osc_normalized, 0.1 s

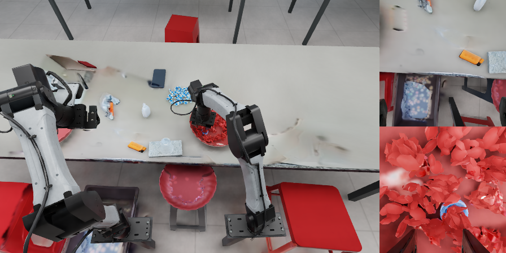R 415 -73 52, 8 -1 -100, -30 -95 -2, 39. L 273 331 312, 45 0 -89, 1 -100 1, 98. Camera -113 4 844, 56 -2 -83, -3 -100 0

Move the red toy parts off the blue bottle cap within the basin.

[-0.001, -0.007, -0.007, -0.004, 0.004, -0.005, 0.22, 0.000, 0.000, 0.000, 0.000, 0.000, 0.000, -1.00]
